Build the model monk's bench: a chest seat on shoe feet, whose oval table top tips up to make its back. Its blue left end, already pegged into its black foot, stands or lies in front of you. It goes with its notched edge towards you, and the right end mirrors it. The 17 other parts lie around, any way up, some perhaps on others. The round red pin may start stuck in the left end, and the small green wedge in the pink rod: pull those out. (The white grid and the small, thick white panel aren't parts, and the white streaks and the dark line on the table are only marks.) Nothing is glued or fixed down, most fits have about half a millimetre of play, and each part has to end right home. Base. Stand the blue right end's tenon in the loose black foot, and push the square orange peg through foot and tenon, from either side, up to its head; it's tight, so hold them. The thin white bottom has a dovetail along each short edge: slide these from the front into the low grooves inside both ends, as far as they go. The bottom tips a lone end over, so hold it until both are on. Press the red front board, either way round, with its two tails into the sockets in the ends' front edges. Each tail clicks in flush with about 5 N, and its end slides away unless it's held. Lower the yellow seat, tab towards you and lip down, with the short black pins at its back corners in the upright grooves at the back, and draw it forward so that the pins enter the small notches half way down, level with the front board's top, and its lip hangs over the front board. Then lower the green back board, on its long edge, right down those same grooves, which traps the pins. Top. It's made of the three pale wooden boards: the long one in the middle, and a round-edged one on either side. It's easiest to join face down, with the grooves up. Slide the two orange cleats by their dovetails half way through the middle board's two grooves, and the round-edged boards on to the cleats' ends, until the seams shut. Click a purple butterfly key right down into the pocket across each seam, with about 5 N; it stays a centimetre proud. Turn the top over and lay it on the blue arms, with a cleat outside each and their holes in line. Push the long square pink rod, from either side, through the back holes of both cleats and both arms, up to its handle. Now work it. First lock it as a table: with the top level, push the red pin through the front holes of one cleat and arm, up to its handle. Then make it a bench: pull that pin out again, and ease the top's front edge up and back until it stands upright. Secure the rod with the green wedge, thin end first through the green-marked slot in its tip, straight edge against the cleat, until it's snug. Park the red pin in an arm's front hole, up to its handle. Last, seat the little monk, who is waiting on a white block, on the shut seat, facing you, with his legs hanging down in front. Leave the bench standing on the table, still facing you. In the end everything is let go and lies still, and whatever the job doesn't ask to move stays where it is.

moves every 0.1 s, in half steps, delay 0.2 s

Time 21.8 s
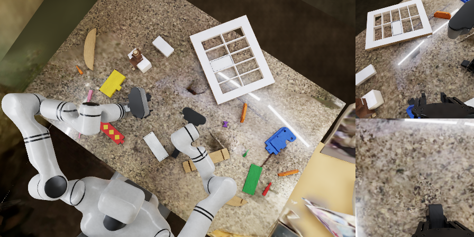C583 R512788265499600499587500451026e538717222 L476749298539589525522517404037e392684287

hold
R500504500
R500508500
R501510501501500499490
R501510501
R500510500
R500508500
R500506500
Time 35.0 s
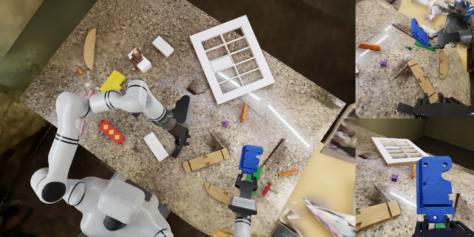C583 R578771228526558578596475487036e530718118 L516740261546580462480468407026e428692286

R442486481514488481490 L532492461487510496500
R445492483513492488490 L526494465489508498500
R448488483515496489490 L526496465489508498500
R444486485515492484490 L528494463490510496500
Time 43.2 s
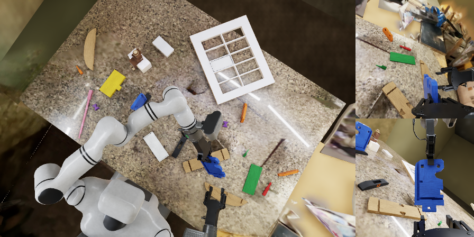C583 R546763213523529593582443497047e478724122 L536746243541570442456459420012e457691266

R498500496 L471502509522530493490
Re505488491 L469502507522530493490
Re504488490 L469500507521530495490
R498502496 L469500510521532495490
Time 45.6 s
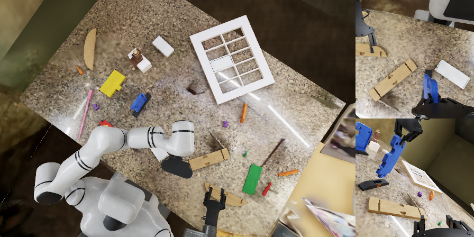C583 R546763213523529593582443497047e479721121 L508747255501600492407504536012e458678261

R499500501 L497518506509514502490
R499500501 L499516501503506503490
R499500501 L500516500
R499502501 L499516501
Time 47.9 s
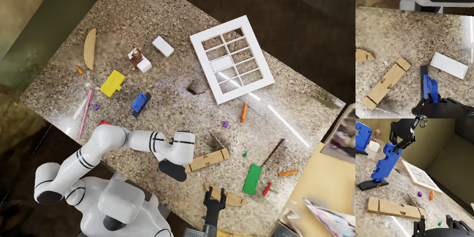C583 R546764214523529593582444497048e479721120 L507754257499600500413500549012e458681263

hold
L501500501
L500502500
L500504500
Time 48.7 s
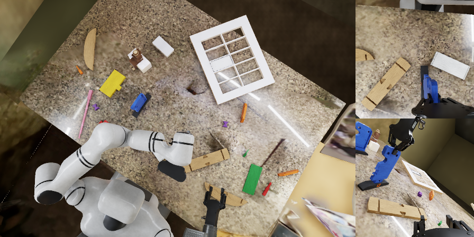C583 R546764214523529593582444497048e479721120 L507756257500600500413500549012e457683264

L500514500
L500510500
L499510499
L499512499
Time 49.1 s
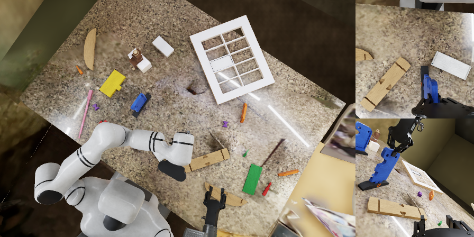C583 R546764214523529593582444497048e479721120 L508758257500600500413500549012e457684264

L499510499
L500504500
hold
hold
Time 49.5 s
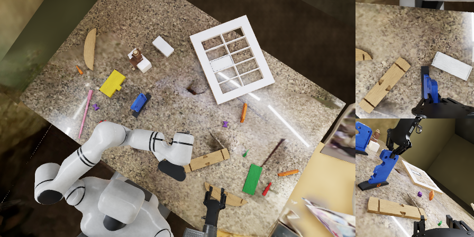C583 R546764214523529593582444497048e479721120 L507760257500600500413500549012e457685265

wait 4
L500500500500500500514
L500500500500500500510
L500500500500500500508
hold
hold
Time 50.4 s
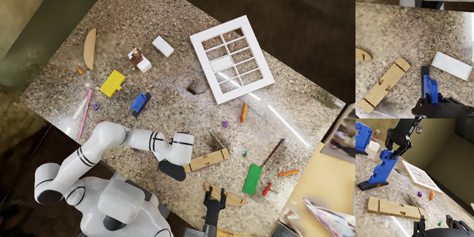C583 R546764214523529593582444497048e479721120 L507760257500600500413500549021e457684265

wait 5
L500474500
L500450500
L485440511497514500500
L467448522496528502500
L452460535497530503500
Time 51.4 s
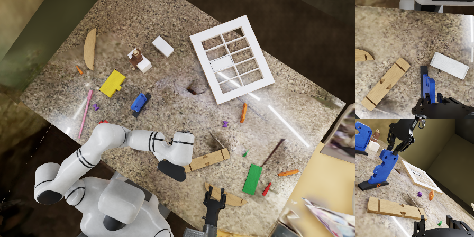C583 R546764214523529593582444497048e479721120 L507754257500600500414500551021e457682264

L444472539496530504500
L456482531497520503500
L458488532497518503500
L448490537496526504500
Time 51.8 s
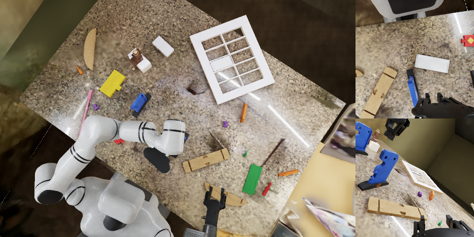C583 R546764214523529593582444497048e479721120 L498747263497600498428499569021e451679269

L446492540496522504500
L444494539497520503500
L440496540497522503500e449488533
L437496543496522504500e446484530
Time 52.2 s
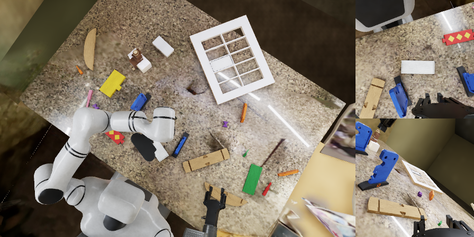C583 R546764214523529593582444497048e479721120 L488746270493600496441499581021e445678275

L465494527499510501500
L463498526499510501500
L448500534497520503500
L436500545497520503500
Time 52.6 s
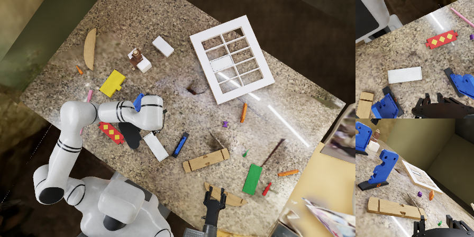C583 R546764214523529593582444497048e479721120 L478746277490599496453499588021e436677280

L459498528499512501500
L459500528500512503500e462482509
L448502534499520501500e454480510
L439498545499518501500
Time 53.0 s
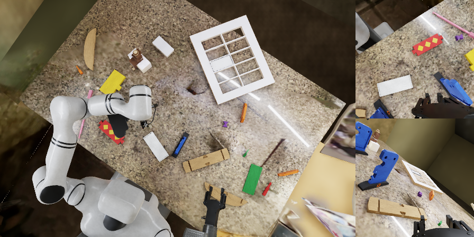C583 R546764214523529593582444497048e479721120 L468746283487599495465500594021e429677284

L458500529500510503500
L456502528500512503500
L445502534499520501500
L434502543499520504500
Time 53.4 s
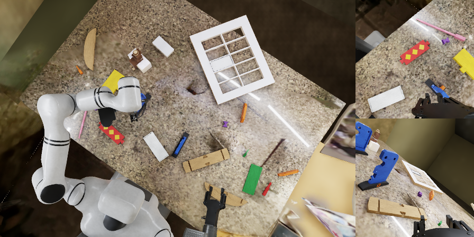C583 R546764214523529593582444497048e479721120 L458747290485599496478500598021e421675286

L456500528500512503500e466484499
L459504528500510503500e464482498
L454506537500520500500
L440510543500520503500
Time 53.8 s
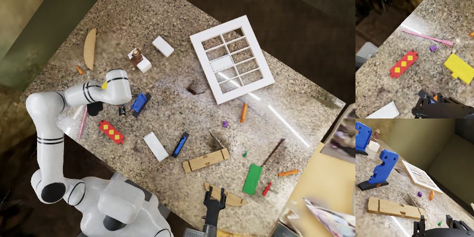C583 R546764214523529593582444497048e479721120 L448748296483598497491501600021e413675287

L458508529501510501500
L461512529501512501500
L453518538499522501500
L443522543500520503500
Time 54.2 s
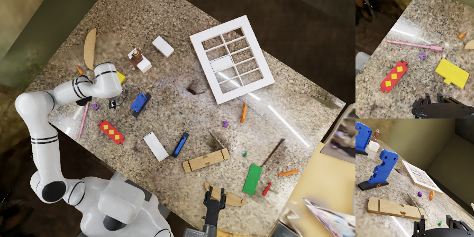C583 R546764214523529593582444497048e479721120 L439750303481598500505501600021e406675287

L462514528501510501500
L462516528501512501500
L455524538501520501500
L444530544501520501500
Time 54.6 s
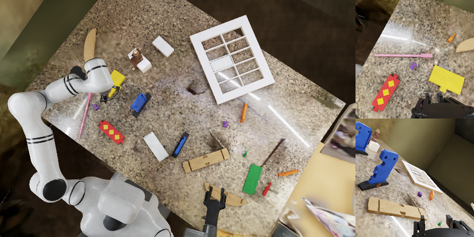C583 R546764214523529593582444497048e479721120 L430754310480598502519502598021e399676287

L462518528501512501500
L460518526501512501500
L458526535501522501500
L444532541501520501500
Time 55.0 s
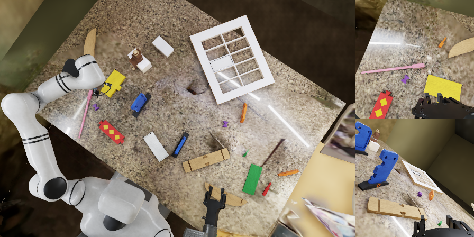C583 R546764214523529593582444497048e479721120 L422758317480598506532501595021e393678286

L463520526501512501500
L460520526501510501500
L458528535501520501500
L444532541503520503500
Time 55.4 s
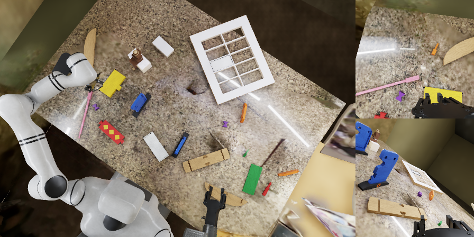C583 R546764214523529593582444497048e479721120 L414764324480598509545501589021e388680285

L463520526501512501500
L462520525501512501500
L455528535501520501500
L445532537503518503500
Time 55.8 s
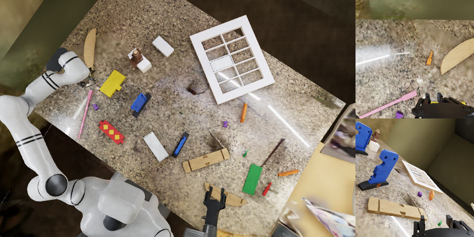C583 R546764214523529593582444497048e479721120 L406769331481597513557501582021e383683284

L462522525501512501500
L470516519500510500500
L473516519503510500500
L474516517503510500500
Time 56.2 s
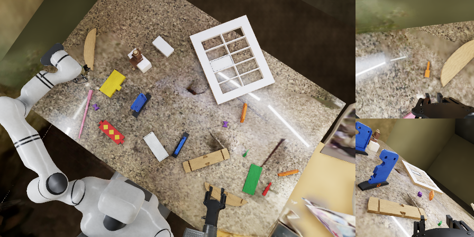C583 R546764214523529593582444497048e479721120 L397774337482597516568501573021e379685283

L480512514501508501500
L484508512501506501500
L489508509
L488508508500504500500
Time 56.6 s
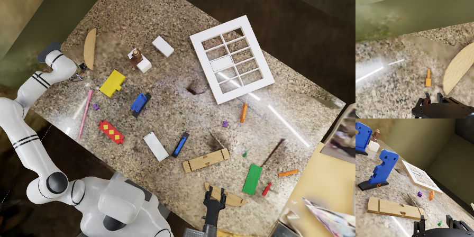C583 R546764214523529593582444497048e479721120 L393777340482597519573500568021e377687282

L489508509
L489508506500504500500
L492508506500506500500
L495504503
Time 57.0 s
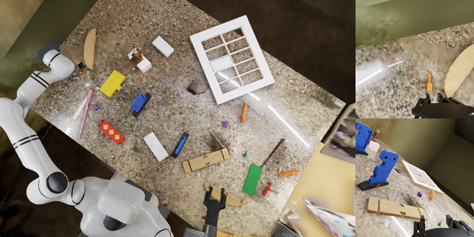C583 R546764214523529593582444497048e479721120 L391779342483597519575500566021e376687282

hold
hold
hold
L500506503
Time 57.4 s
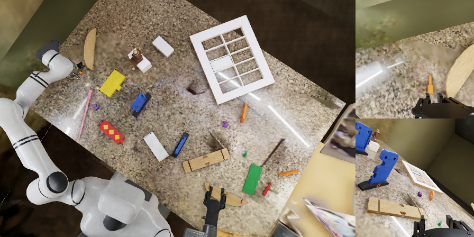C583 R546764214523529593582444497048e479721120 L389779342483597520577500564021e376688282

L499510504501504499500
L499512501
L497512500
L497512503500504500500
L497512503
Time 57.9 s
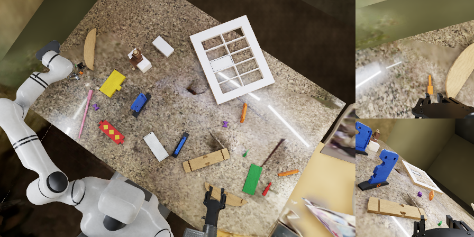C583 R546764214523529593582444497048e479721120 L389781343484597521578499563021e375689281

L497512503500502500500
L497514503500504500500
L496514502
L496514502
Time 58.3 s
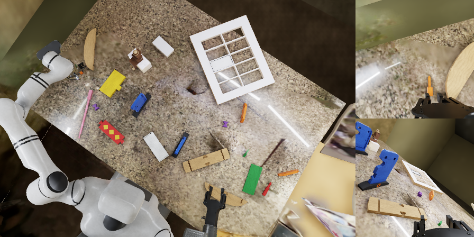C583 R546764214523529593582444497048e479721120 L389783344485597521579499561021e375690281

L496514502
L497512500
L497512500
L497514503
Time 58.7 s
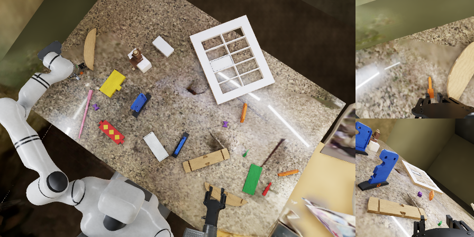C583 R546764214523529593582444497048e479721120 L389786344485597521580499560021e376692282

L496514502
L496514502
L496514502
L497512500
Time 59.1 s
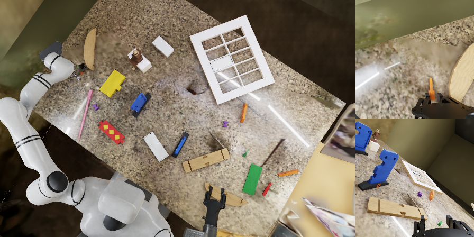C583 R546764214523529593582444497048e479721120 L388788345485597521580499560021e376693282

L499506499
hold
hold
hold
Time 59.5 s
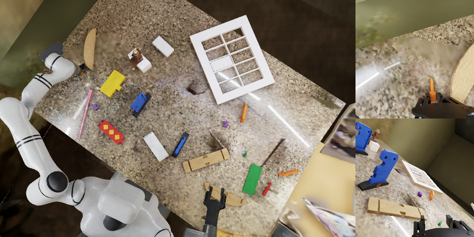C583 R546764214523529593582444497048e479721120 L388790345485597521580499560021e376694282

L499500499499500501479
L500500500500500500479
L501500501500502500490
L501500501500500500490
L501498501500500500490
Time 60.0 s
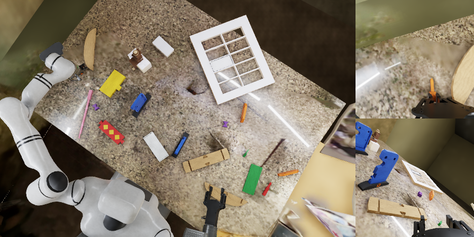C583 R546764214523529593582444497048e479721120 L388790345485597521580500560011e377695282

hold
hold
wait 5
R496504507497494503476 L500476500
R492510515493488505476 L500450500
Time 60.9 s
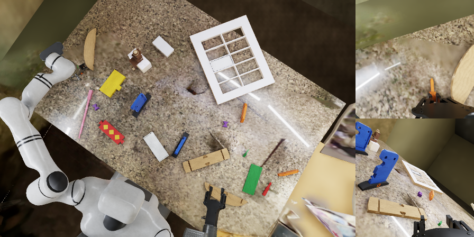C583 R546764214523529593582444497048e480721120 L388790345485597521580500560011e376694282

R488510519492484503485 L507436498503512500490
R488510519493484505500 L514438491501526501490
R488510519493484505500 L519446479499534501490
R490510518493484505500 L523450475499536501490
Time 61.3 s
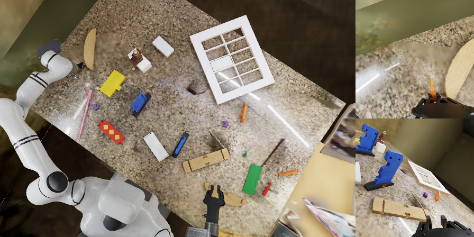C583 R544765216515533593584447505024e487721117 L390781344486597522584500554011e375689281

R487510518492484503500 L529456470500536500490
R488512519492484503500 L532458467500536500490
R488510519493482505500 L535462461499536501490
R490510518493484505500 L537464458500536503490
